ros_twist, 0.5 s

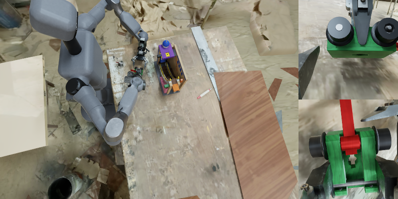R 336 27 60, 4 70 -72, 19 70 69, 47. L 342 51 61, -18 -98 -12, -98 16 11, 87. Camera 379 -507 1088, 3 26 -96, 100 -8 1

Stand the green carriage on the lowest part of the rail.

right_twist: {linear: {x: 0.000, y: 0.000, z: 0.000}, angular: {x: 0.00, y: 0.00, z: 0.00}}
right_gripper: {position: 0.002}
left_twist: {linear: {x: 0.000, y: -0.005, z: -0.002}, angular: {x: 0.00, y: 0.00, z: 0.00}}
left_gripper: {position: 0.084}
